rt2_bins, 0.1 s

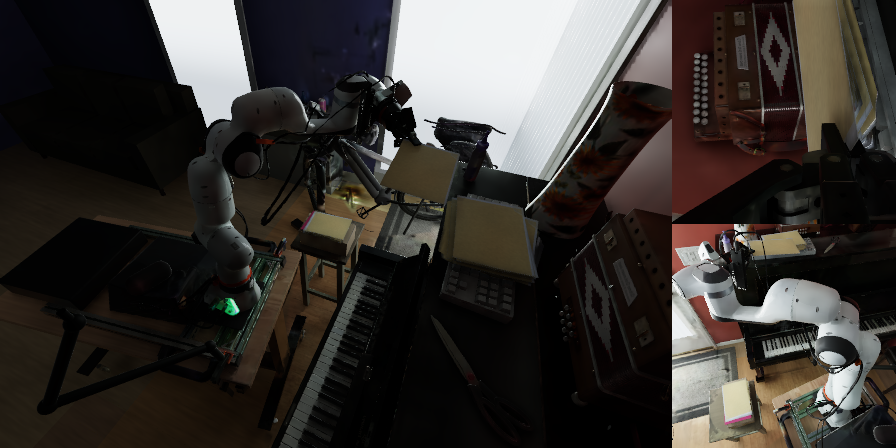R 205 -559 695, -82 -56 -13, 10 7 -99, 4. Camera -556 -518 1102, 69 17 -70, 23 -97 0

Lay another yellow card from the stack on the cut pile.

0 122 118 129 129 127 129 255
